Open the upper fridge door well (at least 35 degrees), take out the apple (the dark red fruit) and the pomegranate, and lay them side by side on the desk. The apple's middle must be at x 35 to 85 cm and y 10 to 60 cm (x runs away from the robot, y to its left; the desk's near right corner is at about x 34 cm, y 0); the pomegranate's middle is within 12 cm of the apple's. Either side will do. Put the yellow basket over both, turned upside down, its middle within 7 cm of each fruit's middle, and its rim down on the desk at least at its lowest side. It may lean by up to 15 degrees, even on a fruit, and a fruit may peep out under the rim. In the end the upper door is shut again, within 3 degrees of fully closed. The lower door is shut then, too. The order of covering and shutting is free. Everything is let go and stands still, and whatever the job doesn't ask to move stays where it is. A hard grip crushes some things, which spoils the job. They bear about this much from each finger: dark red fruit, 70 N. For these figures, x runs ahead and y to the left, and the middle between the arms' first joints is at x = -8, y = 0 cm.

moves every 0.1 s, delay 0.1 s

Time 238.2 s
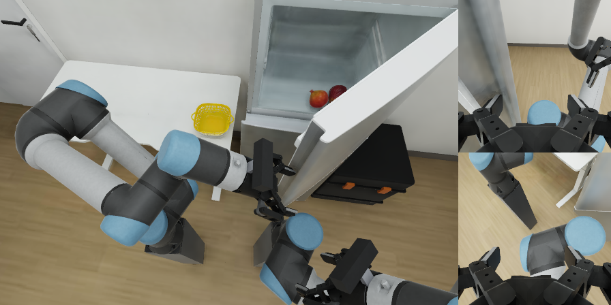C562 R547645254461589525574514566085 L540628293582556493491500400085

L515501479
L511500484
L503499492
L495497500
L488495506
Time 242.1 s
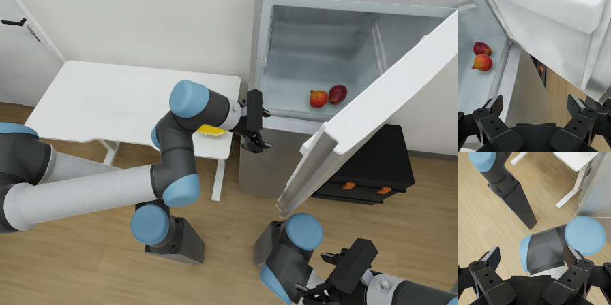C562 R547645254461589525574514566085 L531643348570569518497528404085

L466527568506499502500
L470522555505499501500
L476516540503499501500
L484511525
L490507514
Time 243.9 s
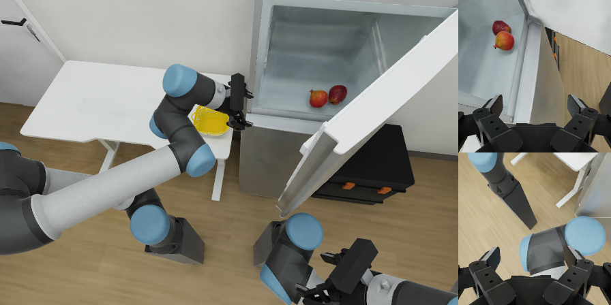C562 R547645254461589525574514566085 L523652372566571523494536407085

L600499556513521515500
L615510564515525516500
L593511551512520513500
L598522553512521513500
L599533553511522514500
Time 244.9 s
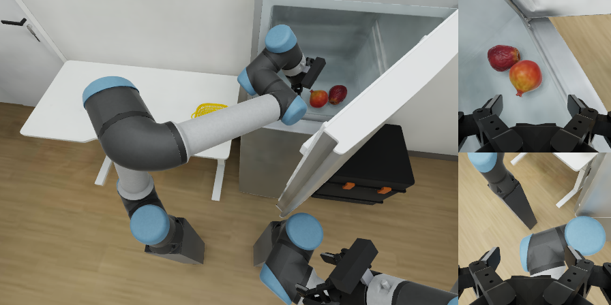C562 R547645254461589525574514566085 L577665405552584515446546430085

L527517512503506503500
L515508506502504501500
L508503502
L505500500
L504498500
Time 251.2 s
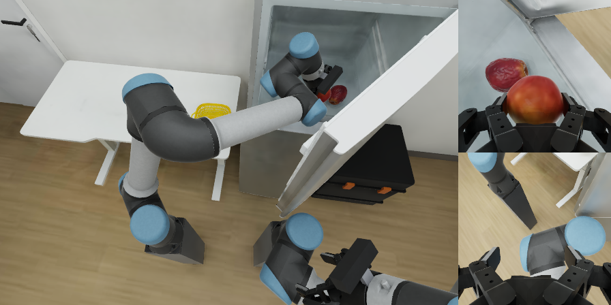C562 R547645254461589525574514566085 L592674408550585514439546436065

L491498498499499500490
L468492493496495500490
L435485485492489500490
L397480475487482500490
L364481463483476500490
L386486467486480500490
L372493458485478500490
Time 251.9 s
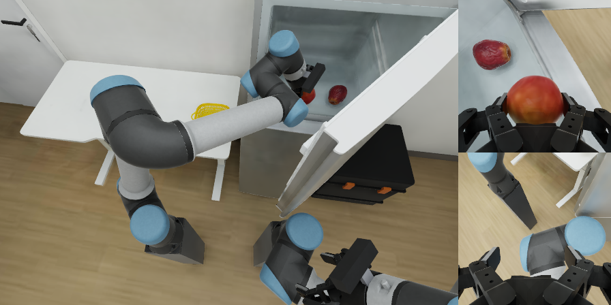C562 R547645254461589525574514566085 L572670402548587512448540424065

L367503450484477500490
L394505459487481500490
L391512454487480500490
L402516456488482500490
L418517462490485500490
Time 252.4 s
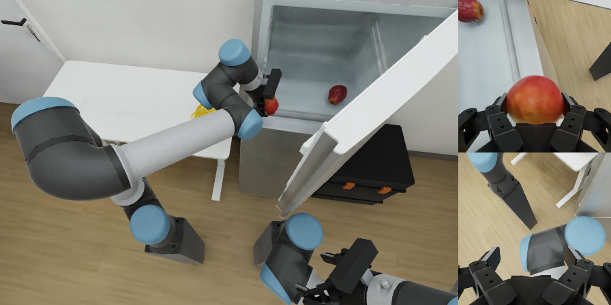C562 R547645254461589525574514566085 L537670388546588510466528410065

L442513472493489500490
L464509482495493500490
L480505490497496500490
L489503495
L494501497
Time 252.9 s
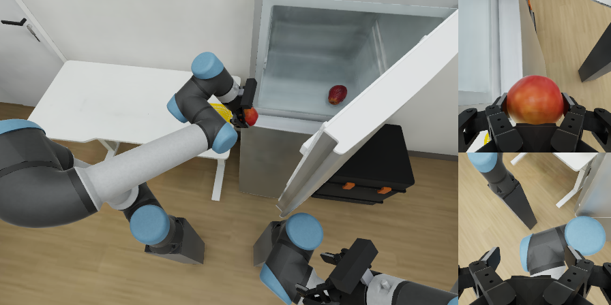C562 R547645254461589525574514566085 L521673380546589508476521405065

L496501498
L498500499
hold
hold
L498503508501498500490
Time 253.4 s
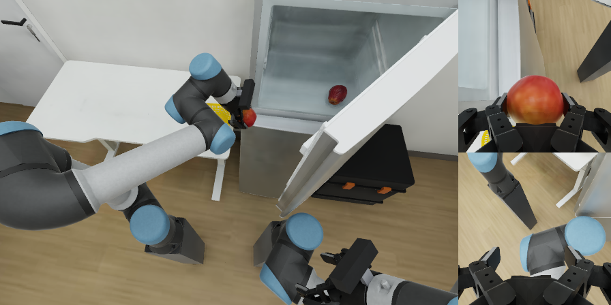C562 R547645254461589525574514566085 L519674380545589508477520405065

L493511528502493501490
L481525560503485502490
L463543597505475504490
L437563631506465505490
L444553612505470504490
L456540582504478503490
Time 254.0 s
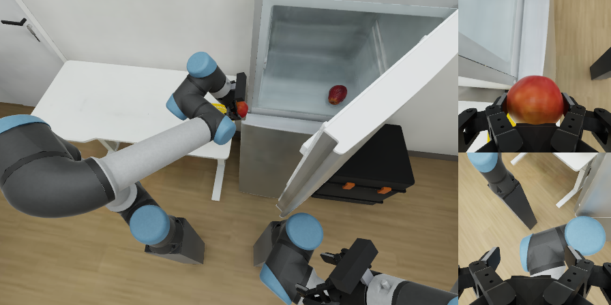C562 R547645254461589525574514566085 L511683399540590519494523403065

L432551595505473504490
L395571615506464506490
L406563600505469505490
L425549576504476504490
L393564581505470506490
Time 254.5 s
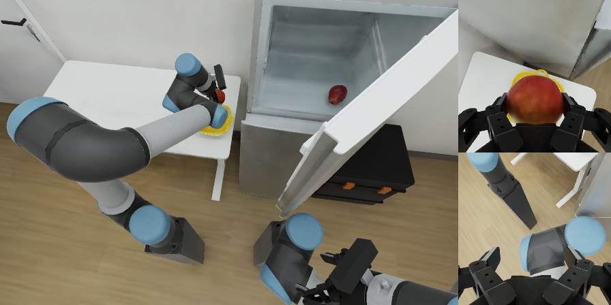C562 R547645254461589525574514566085 L487701429528590533523528407065

L416549560504477504490
L367574573505466506490
L391559555504473505490
L416545540503480504490
L379563540504473506490
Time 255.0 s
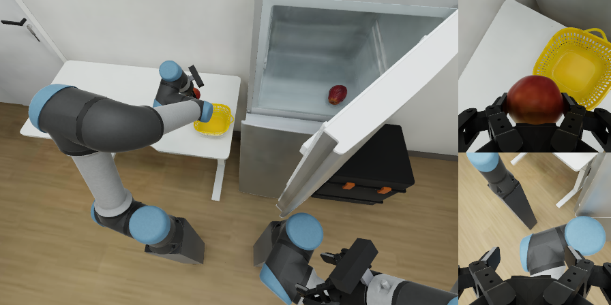C562 R547645254461589525574514566085 L456718448512590543547533418066

L405550529503479504490
L356574528504469506490
L385559519503475505490
L351575508504468507490
L386558503503476505490
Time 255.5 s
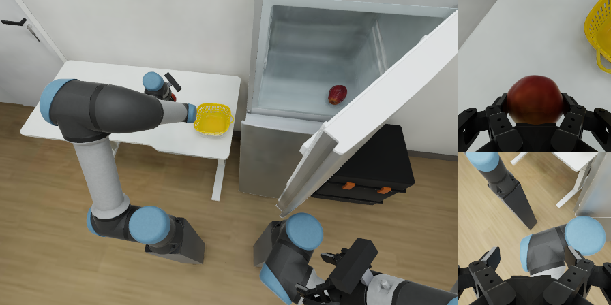C562 R547645254461589525574514566085 L422736456495589546565538434066

L364569490503471506490
L398552490502479505490
L387557480502476505490
L393555474502477505490
L408547475502480505490
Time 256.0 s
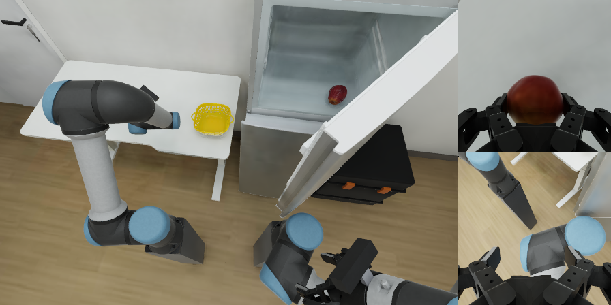C562 R547645254461589525574514566085 L386755452478587544577543454066

L434534481502486504490
L459522488501491503490
L479512494501496501490
L490506498
L495503501
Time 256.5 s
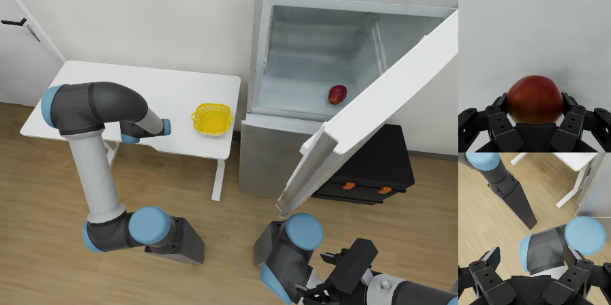C562 R547645254461589525574514566085 L367764446469586542582546465066

L498502502
L499501502
L500500502
hold
hold
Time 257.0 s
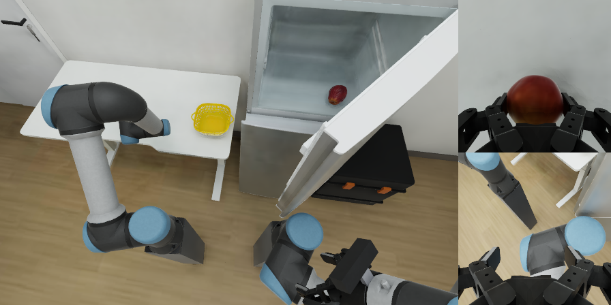C562 R547645254461589525574514566085 L366765446469585542582546466066

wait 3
L501501500
L501502500
L501503500
L501504500
L501504500
L501505501
L501505501
L501505501
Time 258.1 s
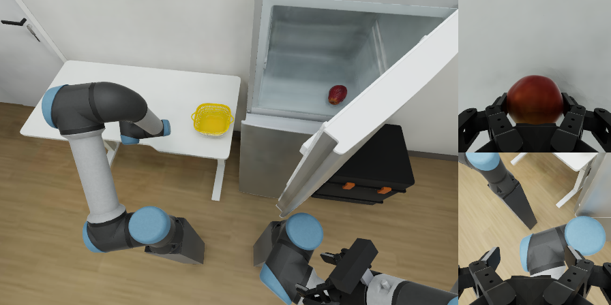C562 R547645254461589525574514566085 L366766446469585542582546466066

L501504501
L502504501
L502504501
L502505501
L501505501
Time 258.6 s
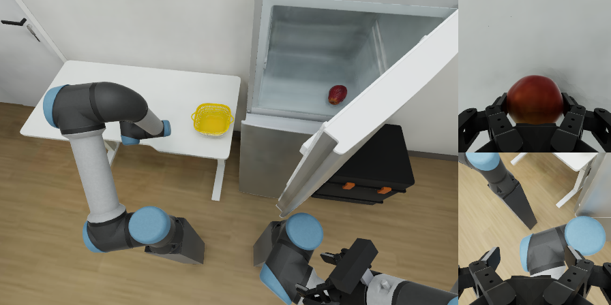C562 R547645254461589525574514566085 L366767446469585542582546466066

L501505501
L501504501
L501504501
L501504501
L501504501
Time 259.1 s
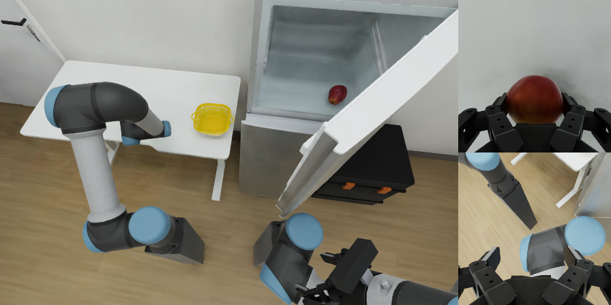C562 R547645254461589525574514566085 L366768446469585542582546466066

L501505501
L501505501
L501505501
L501505501
L501504501
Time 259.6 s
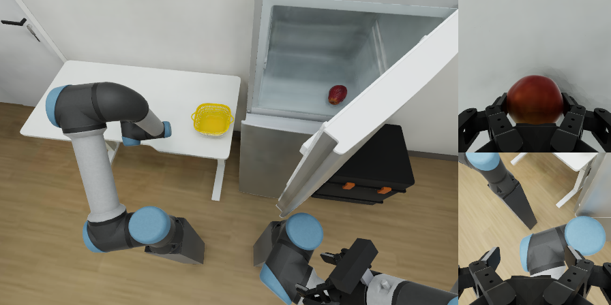C562 R547645254461589525574514566085 L366770446469585542582546466066

L501504501
L500500500
hold
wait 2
L500500500500500500519
L500500500500500500519
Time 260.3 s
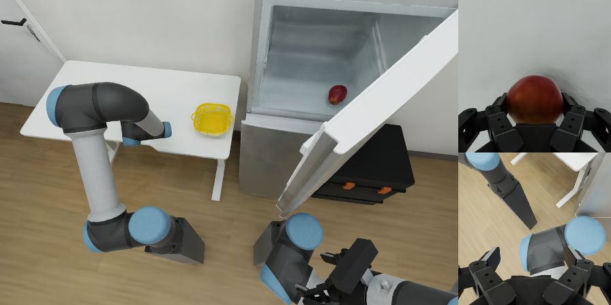C562 R547645254461589525574514566085 L366770447469585542582546466066

L500500500500500500519
L500500500500500500519
L500500500500500500518
hold
hold
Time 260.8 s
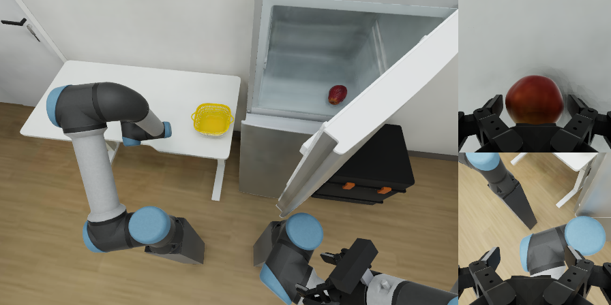C562 R547645254461589525574514566085 L366770447469585542582546466085

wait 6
L513482490
L525464481
L537447472
L545436466
L545435465
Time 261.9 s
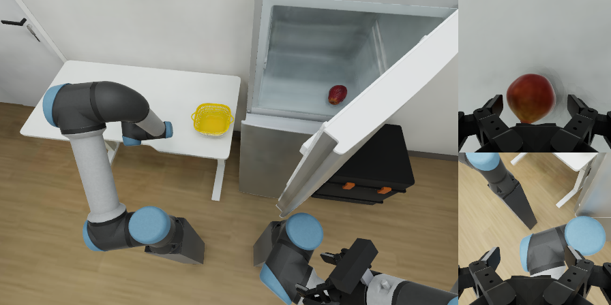C562 R547645254461589525574514566085 L371763443469585542582546466085

L544438466
L532455474
L521471483
L512484490
L506493495
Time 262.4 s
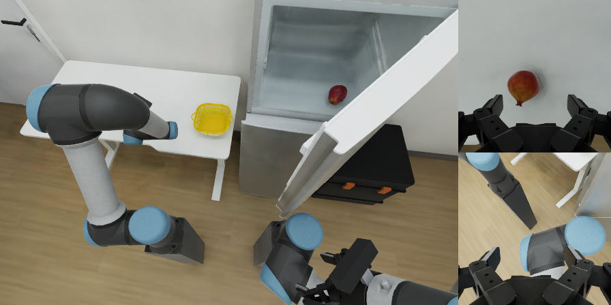C562 R547645254461589525574514566085 L382747435469585542582546466085

L503497497
L502499498
hold
hold
hold
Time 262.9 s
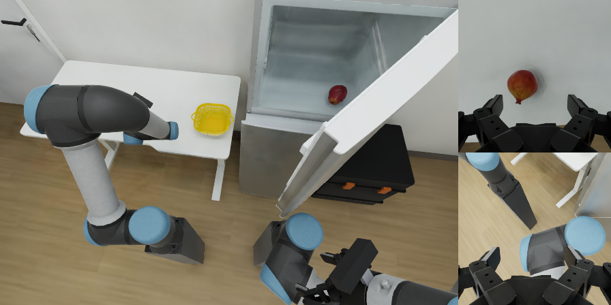C562 R547645254461589525574514566085 L384745434469585542582546466085

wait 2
L509497504500501499500
L536488512501505495500
L577474521501511489500
L628455526501518482500
L614459522501516484500
L652444514499521479500
L617456507499516484500
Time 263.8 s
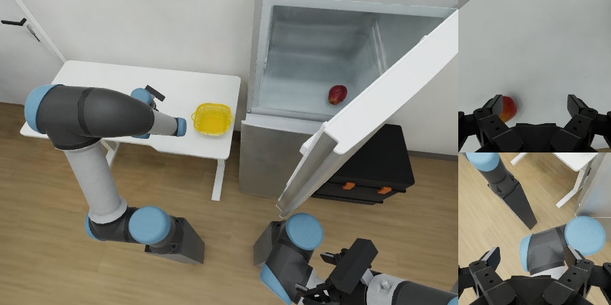C562 R547645254461589525574514566085 L407738440484588545582537457085

L657438493497522479500
L622450491497517483500
L662430469494523478500
L626444472495518483500
L594457476496514487500
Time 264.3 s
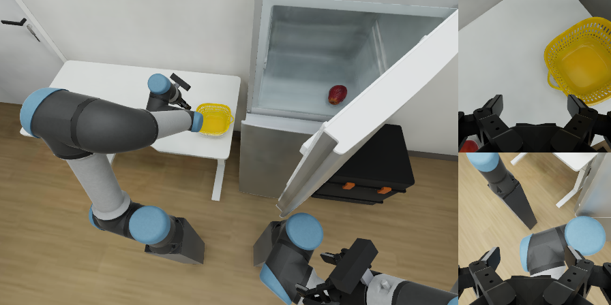C562 R547645254461589525574514566085 L449722439511589544577520440085

L623440451493519483500
L595452459494515487500
L634428424489522481500
L605441436491518485500
L578454450493514488500
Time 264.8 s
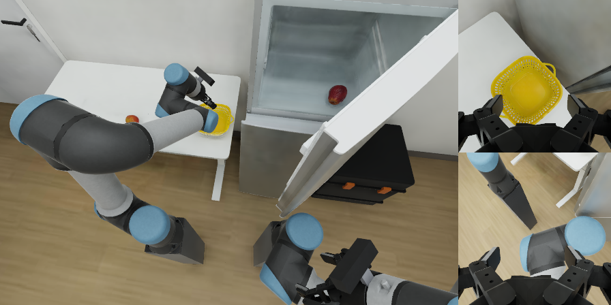C562 R547645254461589525574514566085 L483706427532588533567504426085

L594439421489519486500
L571451437492514489500
L591431402487521486500
L570445420489516489500
L575432396486520487500
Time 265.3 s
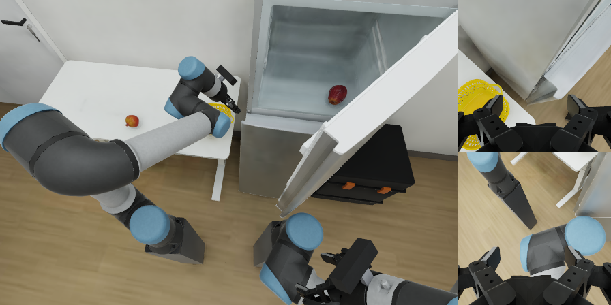C562 R547645254461589525574514566085 L510690406549585517552487416085

L554448419489515490500
L553441405487517490500
L544443406487517491500
L535450418489515493500
L524463440492511495500
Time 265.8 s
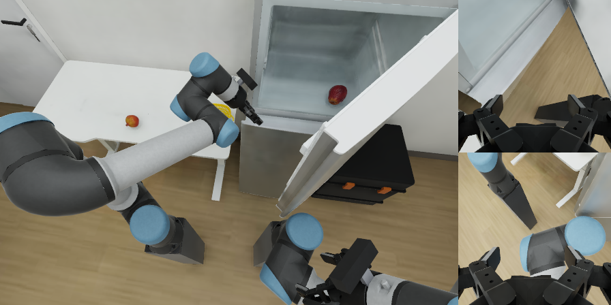C562 R547645254461589525574514566085 L529673379559580497534471411085

L514476463495507497500
L507486480497504498500
L504492491
L502495496
L502496498
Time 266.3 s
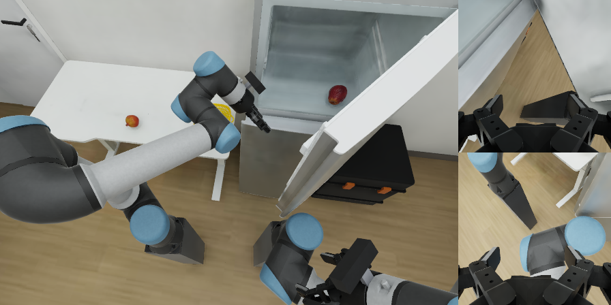C562 R547645254461589525574514566085 L533666367561578488526465410085

L502497500
L501498500
hold
hold
L508500507501499500500
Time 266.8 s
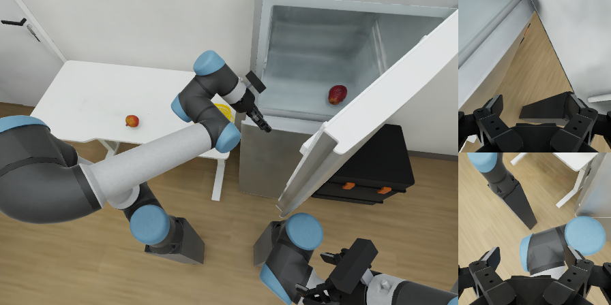C562 R547645254461589525574514566085 L534665367562577487526465410085

L529499523505497498500
L561499547509494496500
L596502571514490494500
L585502562513491495500
L608508574515489492500
L624515579517487490500
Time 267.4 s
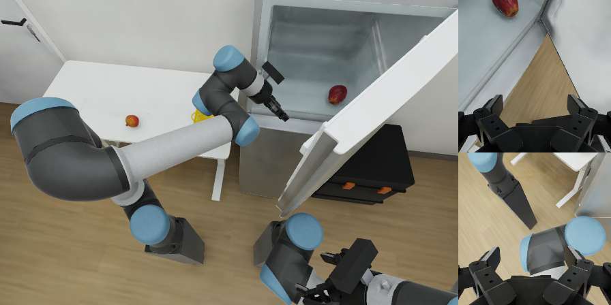C562 R547645254461589525574514566085 L552665381565576498530472409085

L602515564513489491500
L613522566514487489500
L612528561513487487500
L587524547510489490500
L581526541509490490500
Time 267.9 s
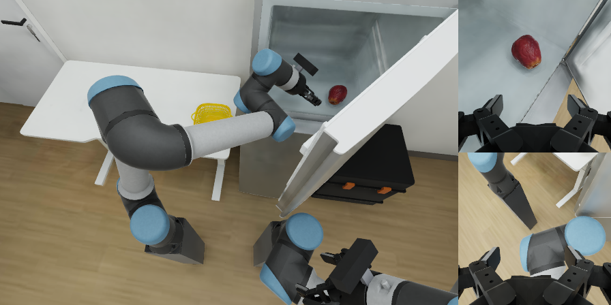C562 R547645254461589525574514566085 L584669402572567518539483410085

L561523530507492492500
L542518521505494494500
L526513513503496496500
L514508507501498498500
L507505504
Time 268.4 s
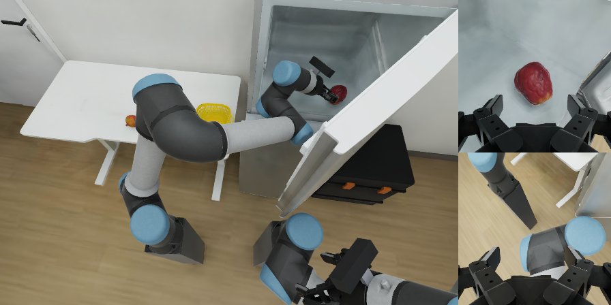C562 R547645254461589525574514566085 L602674411575560528545486412085

L503504502
L501503501
L500503501
L500502500
hold
